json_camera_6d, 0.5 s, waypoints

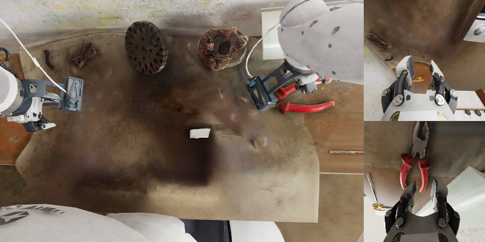R 263 -88 815, 20 25 95, -38 -87 31, 37. L -291 -12 805, 22 23 95, 0 97 -24, 39. Camera 850, -22 -23 -95
{"right": {"position": [0.263, -0.088, 0.815], "rotation": [-0.901, 0.426, 0.079, -0.385, -0.870, 0.307], "gripper": 0.037}, "left": {"position": [-0.291, -0.012, 0.805], "rotation": [0.974, -0.053, -0.218, -0.001, 0.972, -0.237], "gripper": 0.039}}

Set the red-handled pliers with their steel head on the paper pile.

{"right": {"position": [0.268, -0.091, 0.816], "rotation": [-0.900, 0.427, 0.083, -0.385, -0.871, 0.305], "gripper": 0.038}, "left": {"position": [-0.291, -0.012, 0.804], "rotation": [0.973, -0.055, -0.225, 0.000, 0.971, -0.237], "gripper": 0.040}}
